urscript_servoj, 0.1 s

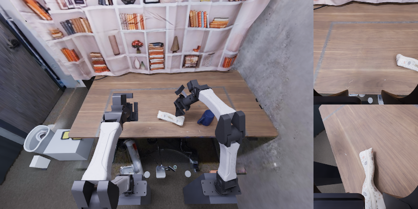R joints 13 122 109 -59 -38 -35, 417 -63 118, 10 66 -75, 83 -47 -30, 73. L joints -1 74 70 -43 -1 0, 330 247 205, 69 1 -72, 0 -100 -1, 73. Camera -68 77 822, 62 1 -78, -1 -100 -2
servoj([0.2325, 2.1226, 1.9004, -1.0217, -0.6611, -0.6086]) # right
rq_move(2) # right
servoj([-0.0193, 1.2846, 1.2195, -0.7423, -0.0183, -0.0005]) # left
rq_move(3) # left

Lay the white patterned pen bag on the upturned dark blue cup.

servoj([0.2408, 2.1490, 1.9291, -1.0198, -0.6416, -0.6294]) # right
rq_move(0) # right
